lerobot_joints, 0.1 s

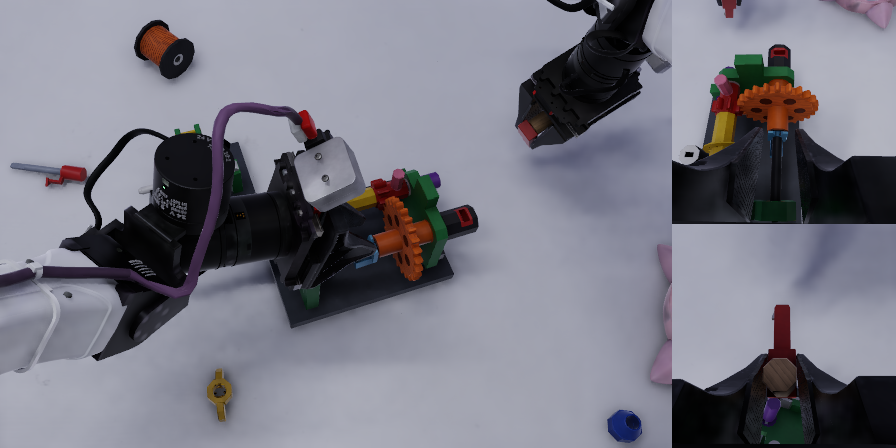R joints 3 124 105 -57 4 61, 460 -255 84, 25 -5 -97, -82 -54 -18, 22. L joints -39 97 45 34 32 8, 298 -44 135, 30 -92 -26, -95 -31 2, 26. Camera 3 12 706, 47 -5 -88, -1 -100 5
{"right_j1.pos": 3.4, "right_j2.pos": 124.1, "right_j3.pos": 105.0, "right_j4.pos": -57.0, "right_j5.pos": 3.7, "right_j6.pos": 60.9, "right_grip.pos": 24, "left_j1.pos": -39.3, "left_j2.pos": 97.1, "left_j3.pos": 45.4, "left_j4.pos": 34.2, "left_j5.pos": 31.8, "left_j6.pos": 8.2, "left_grip.pos": 29}

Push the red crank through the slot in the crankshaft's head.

{"right_j1.pos": 5.0, "right_j2.pos": 119.0, "right_j3.pos": 106.7, "right_j4.pos": -66.9, "right_j5.pos": -4.8, "right_j6.pos": 66.1, "right_grip.pos": 0, "left_j1.pos": -39.3, "left_j2.pos": 97.1, "left_j3.pos": 45.4, "left_j4.pos": 34.2, "left_j5.pos": 31.8, "left_j6.pos": 8.2, "left_grip.pos": 29}
